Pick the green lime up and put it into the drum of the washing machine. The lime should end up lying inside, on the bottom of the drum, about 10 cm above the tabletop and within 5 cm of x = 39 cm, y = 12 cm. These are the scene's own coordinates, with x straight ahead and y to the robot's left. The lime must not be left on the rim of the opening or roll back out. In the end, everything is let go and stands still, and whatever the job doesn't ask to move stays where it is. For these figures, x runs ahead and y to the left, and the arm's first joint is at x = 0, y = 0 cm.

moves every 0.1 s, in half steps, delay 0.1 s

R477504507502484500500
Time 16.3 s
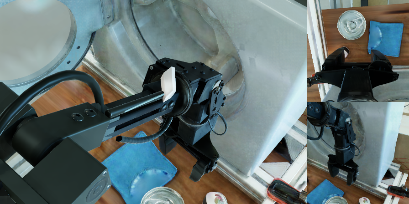C557 R512639313494599485431506572050

R455508519504468499500
R442510524506460501500
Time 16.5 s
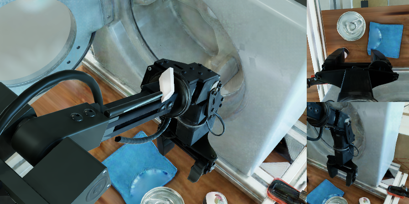C557 R507640314494599485424506565050

R440508527508456500500
R440508527506456499500
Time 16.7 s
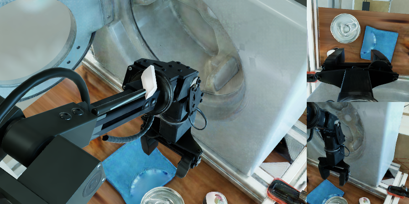C557 R503641315496599485417505556050

R440510525506456499500
R438510525508454500500
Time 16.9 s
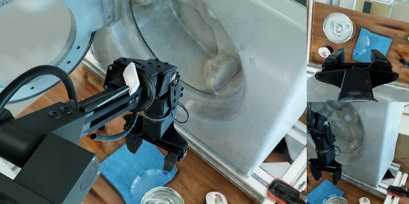C557 R498642318498599486411505545050

R437510523508454500500
R440510525507456503500
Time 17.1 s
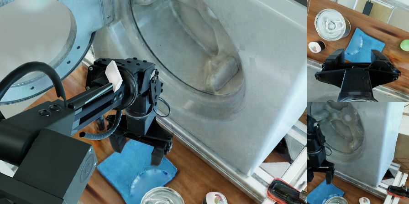C557 R492643320500599488404504527050

R437512523507456503500
R437514523507456503500
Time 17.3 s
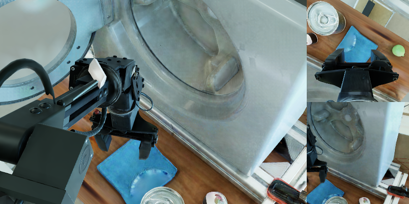C557 R487644323502600491401503514050

R435516522507456503500
R437520519505458503500
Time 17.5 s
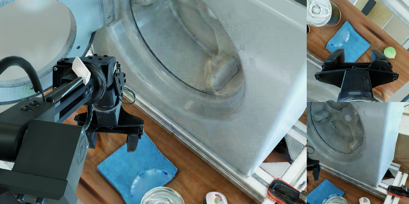C557 R481645325502600494400502500050

R436520517505460503500
R436522517505462503500
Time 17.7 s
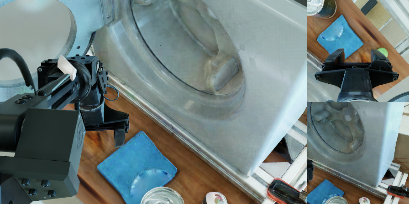C557 R476647327503600495401502487050

R437524519505462503500
R457516511503474504500
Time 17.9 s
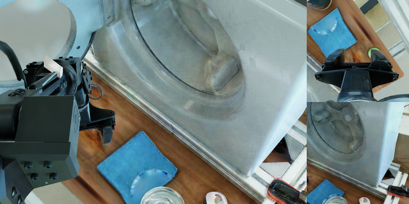C557 R471650328502600495403501477050

R464516512502478502500
R462516516505478503500
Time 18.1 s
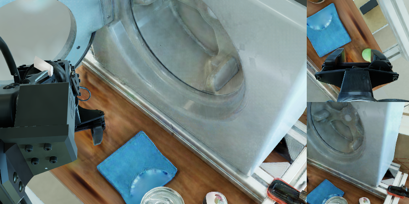C557 R469650329502600496404501473050

R460518514505478503500
R471512510502486502500
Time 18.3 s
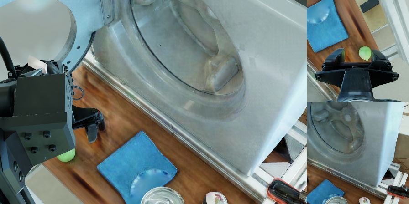C557 R466652330502600497406501466050

R477512509502488502500
R479516508503488504500
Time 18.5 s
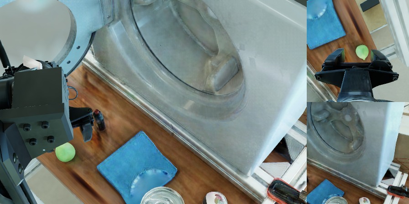C557 R465654331502600498407501463050

R481516506503490504500
R481514506502492502500
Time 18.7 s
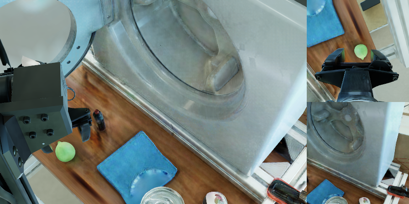C557 R464655331501600498408500462050

R481512506504490501500
R481514506504490501500
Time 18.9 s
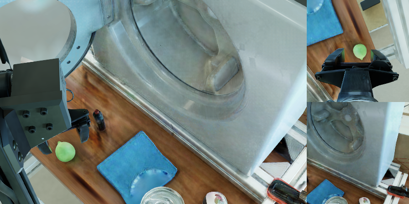C557 R463656331501600499408501460050

R483512506502490502500
R486510503500492502500
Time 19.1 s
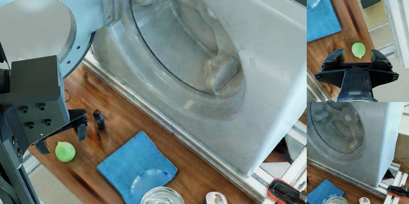C557 R462657331501600499409501458050

R489504504502494502500
R491500506
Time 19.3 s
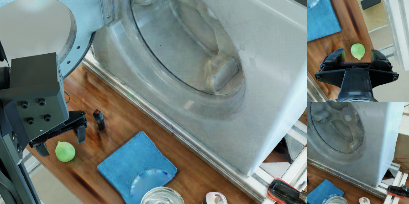C557 R462657331501600499410500457050

R489500504
R489500504
R491500504
R491500504
R491500504
R491500504
R491500504
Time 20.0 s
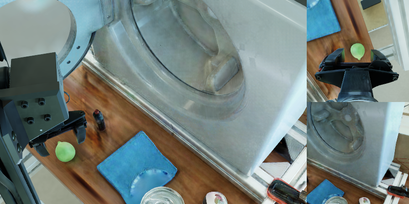C557 R462657331501600499410501457050

R493500504
R495500503
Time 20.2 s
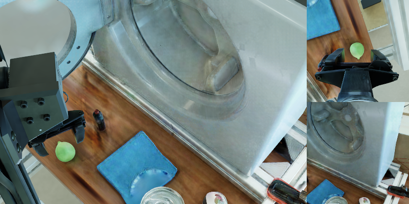C557 R461657332501600499410501456050

hold
hold
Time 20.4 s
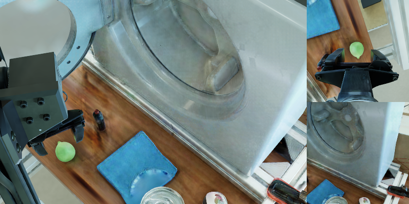C557 R461657332501600500410500456050

hold
R499520504
R501534504
R502536500
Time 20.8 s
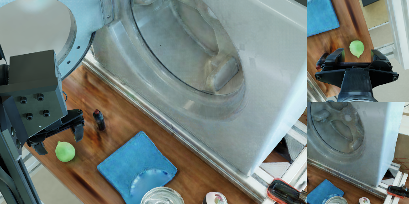C557 R461661333500600501410501455050

R502530498
R502518498
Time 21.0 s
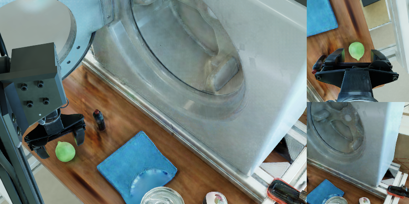C557 R461663333500600500411501455050

R502514500
R502514500
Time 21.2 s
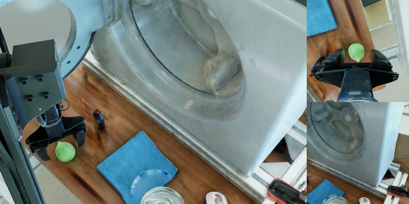C557 R461665333500600500411500455050

R502516498
R502516498
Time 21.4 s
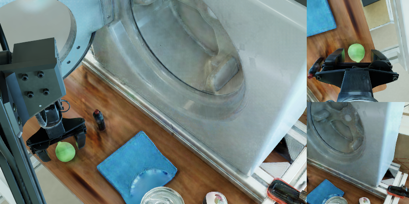C557 R461666333500600500411500455050

R502516498
R502516498
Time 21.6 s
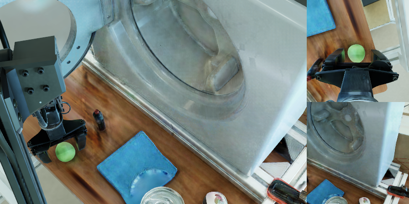C557 R461668333500600500411500455050

R502508500498502500469
R502502500500502500469
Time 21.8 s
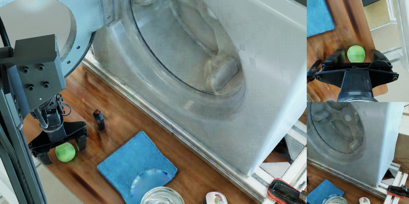C557 R461669333500600500410500455038

R502500500500502500482
R502500500500502500489
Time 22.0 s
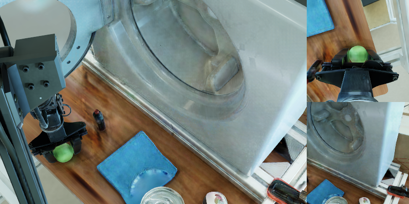C557 R461669333500600500410500456031

R502500500500502500489
R502500500500502500489
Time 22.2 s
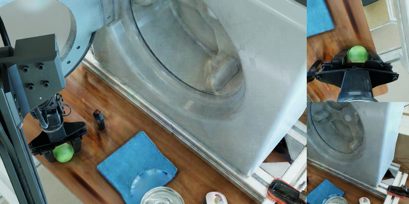C557 R461669333500600500410500456031

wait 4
R504480501
R508458500502504500490
R522436508511514502490
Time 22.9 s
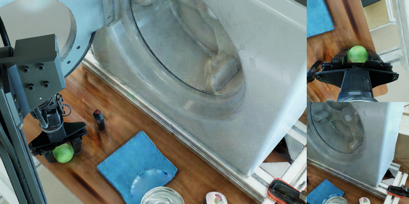C557 R461666333500600499410500456031

R536422517517522503490
R553426520517532503490
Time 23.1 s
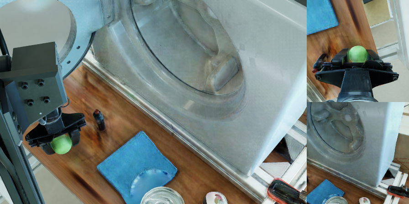C557 R463659335499600506409501460031

R562436524517536503490
R570444524517538503490
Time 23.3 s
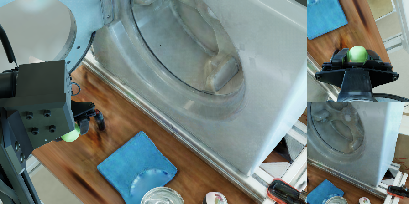C557 R469652337499599511405503470031

R573448526516540501490
R571454526515538501490
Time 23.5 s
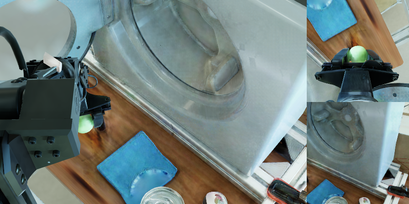C557 R477647339501599517401503486031

R569458529516532501490
R551470520512524500490
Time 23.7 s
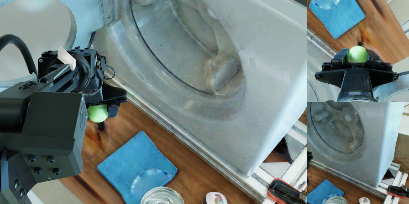C557 R482645341502598521400503494031

R551472520510524500490
R559468527512526500490
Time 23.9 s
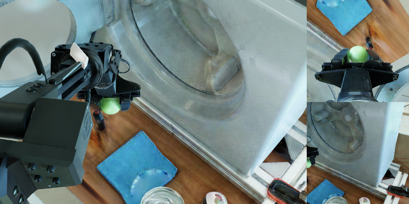C557 R486642343504597524400504500031

R551474520510524500490
R553476520510524500490
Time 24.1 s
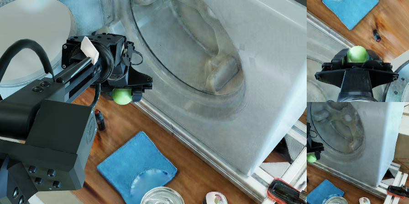C557 R491640346506596528400504509031

R561476526512524500490
R552480522510520498490
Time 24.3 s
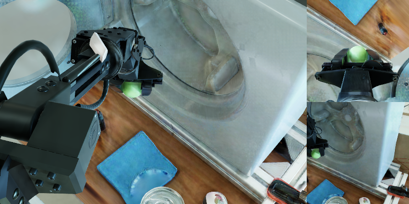C557 R498636349509594533402504518031

R552486522510520498490
R559488531510522498490
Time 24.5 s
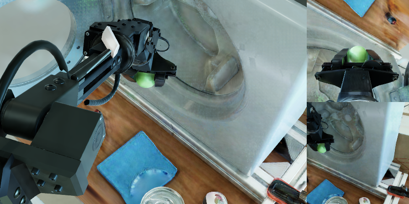C557 R500635351511593534402503522031

R554490526510518498490
R553500528510516498490
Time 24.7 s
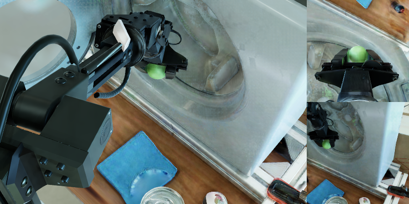C557 R507634355515591538404503529031

R554504532510516498490
R548506527508516498490
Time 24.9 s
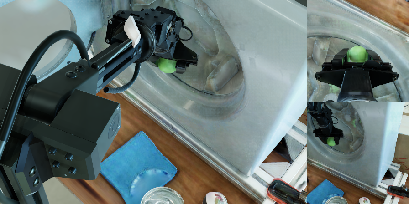C557 R512634358517590540406503534031

R537516521506512499490
R527522521508508498490
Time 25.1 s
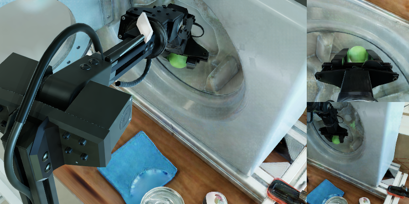C557 R514635360519589542407502536031

R522522516506508499490
R518520510504506501490
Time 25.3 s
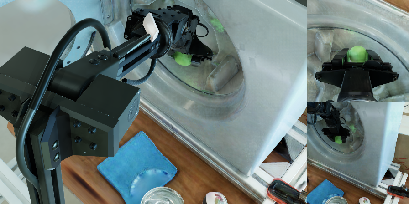C557 R516637362520588544408502538031

R517514511504504499490
R516510507
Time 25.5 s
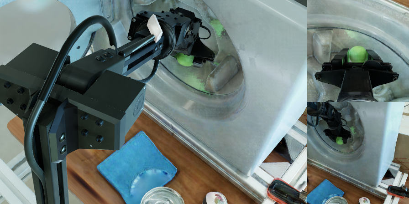C557 R517639363520587545408501540031

R511510506
R509512504
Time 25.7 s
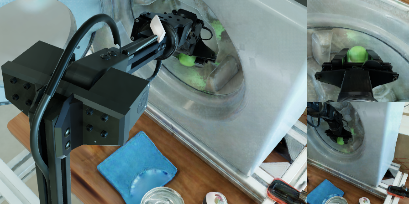C557 R517639364520587545408501540031

R509514504500504500490
R509514504
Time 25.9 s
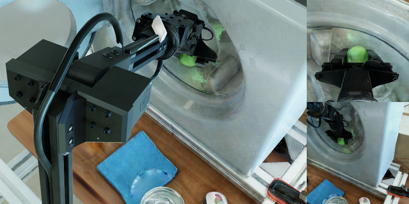C557 R518641365520587545408501540031

R509508502
R506504499
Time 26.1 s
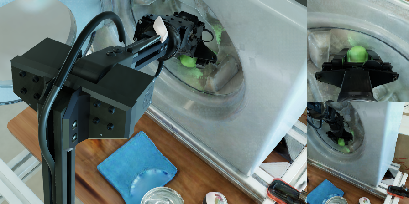C557 R518642365520587545409501540031

R506500499
R504500499
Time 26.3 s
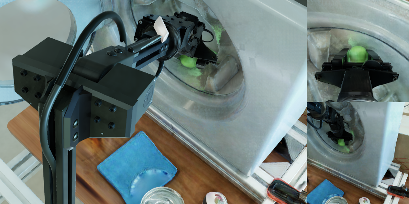C557 R518642365521587545409500541031

R506500499
R506500499
R506500499
R506500499
R506500499
R506500499
R506500499
R504500499
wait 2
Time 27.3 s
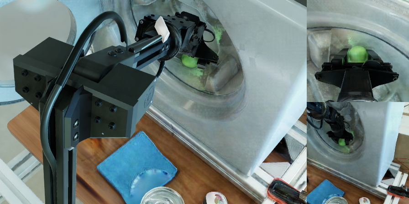C557 R518642365521587545409500541031

R502500500500500500514
R502500498500500500513
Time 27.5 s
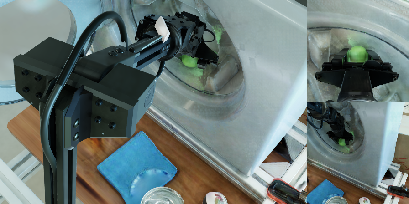C557 R519642365521587545409500542038

R500500498500500500509
hold
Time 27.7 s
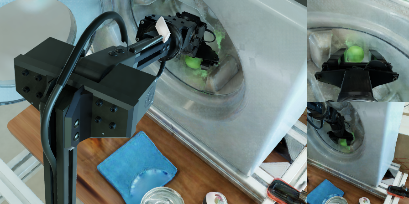C557 R519642365521587545409500542042

hold
hold
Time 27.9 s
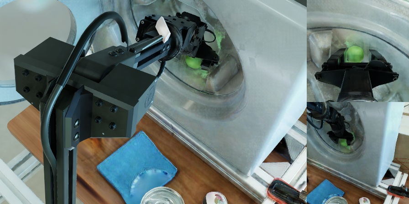C557 R519642365521587545409500542042

R489476478
R479452457
R471426441502498500507
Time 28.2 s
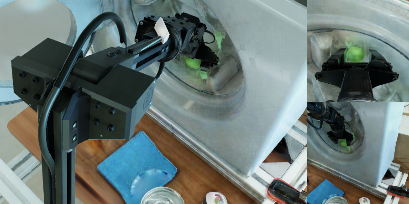C557 R517639362521587545409500542042

R468412433502498498507
R467408427
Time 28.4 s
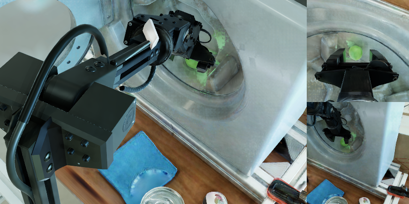C557 R514631355520587545409500542048

R467410427
R481444457
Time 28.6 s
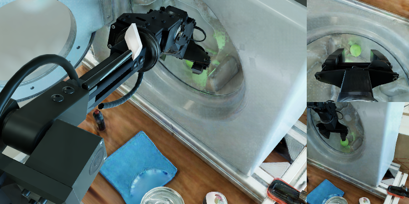C557 R511622348520587545409500541049

R495478485
R499500494
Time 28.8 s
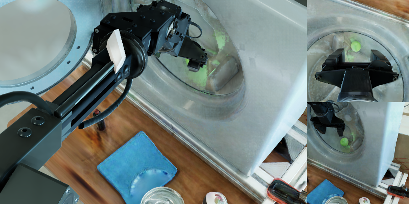C557 R510619347521586547409500542049

R499502494
R499502494
R499502494
R499502496
R499502496
R499502494
R499502494
R499502496
R499502496
R499502496
R499502494
R499500496
R499502496
R499502496
R499500496
R499500496
R499500496
R499500496
R499500496
R499502496
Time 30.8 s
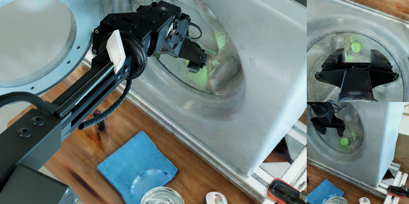C557 R510619346521586546409500541049

done
